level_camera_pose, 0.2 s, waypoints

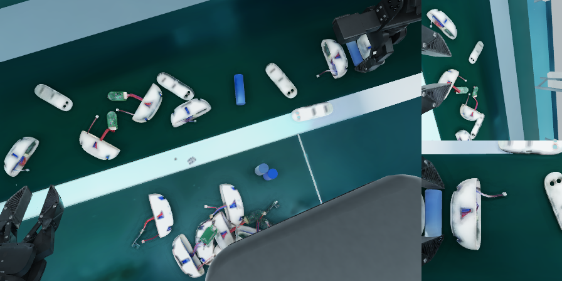R 339 824 348, -6 100 -3, -29 1 96, 68. L -294 638 10, -2 59 81, 100 -3 4, 42. Camera 837, 0 99 16, 100 0 0
R585706337494600497471501596068 L426660253498559581600497504042

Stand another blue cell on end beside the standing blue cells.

R585698336494600498471500596056 L426660253498559581600497504043
